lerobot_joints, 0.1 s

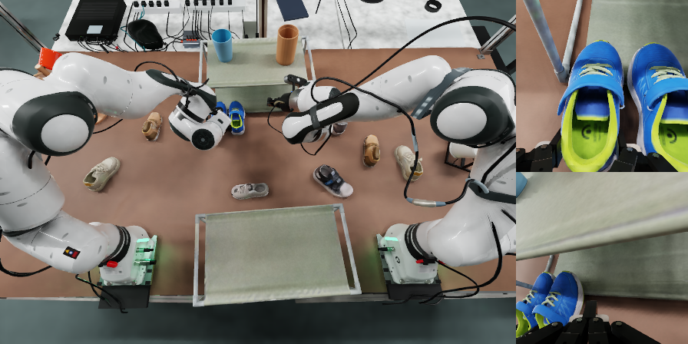R joints 15 40 32 -116 21 201 6, 571 -24 122, 50 55 -67, 20 -83 -52, 0. L joints -24 29 -12 -126 105 152 -134, 513 209 32, 63 3 -78, 5 -100 1, 55. Camera -50 18 932, 35 1 -94, -1 -100 -1
{"right_j1.pos": 15.2, "right_j2.pos": 40.3, "right_j3.pos": 31.8, "right_j4.pos": -116.2, "right_j5.pos": 21.3, "right_j6.pos": 201.2, "right_j7.pos": 6.3, "right_grip.pos": 0, "left_j1.pos": -23.6, "left_j2.pos": 28.7, "left_j3.pos": -11.6, "left_j4.pos": -125.9, "left_j5.pos": 105.2, "left_j6.pos": 152.3, "left_j7.pos": -134.5, "left_grip.pos": 61}

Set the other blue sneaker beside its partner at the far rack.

{"right_j1.pos": 15.2, "right_j2.pos": 40.3, "right_j3.pos": 31.8, "right_j4.pos": -116.2, "right_j5.pos": 21.3, "right_j6.pos": 201.2, "right_j7.pos": 6.3, "right_grip.pos": 0, "left_j1.pos": -23.6, "left_j2.pos": 28.7, "left_j3.pos": -11.6, "left_j4.pos": -125.9, "left_j5.pos": 105.2, "left_j6.pos": 152.3, "left_j7.pos": -134.5, "left_grip.pos": 22}
